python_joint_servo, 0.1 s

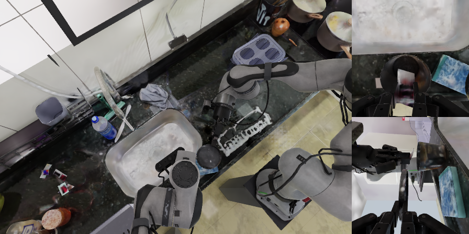R joints 99 -69 -122 -129 1 98 -39, 299 -196 124, -56 82 -3, 2 -3 -100, 10. L joints -29 -7 -21 -155 -5 148 -45, 264 4 120, 0 -1 -100, -3 -100 1, 27. Camera 254 44 1027, 25 -19 -95, -61 -80 0
right.servo_j([1.733, -1.210, -2.134, -2.243, 0.018, 1.706, -0.673])
right.gripper.move(0.010)
left.servo_j([-0.503, -0.126, -0.370, -2.706, -0.093, 2.587, -0.780])
left.gripper.move(0.027)

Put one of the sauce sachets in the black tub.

right.gripper.move(0.000)
left.servo_j([-0.502, -0.123, -0.370, -2.711, -0.089, 2.592, -0.783])
left.gripper.move(0.000)
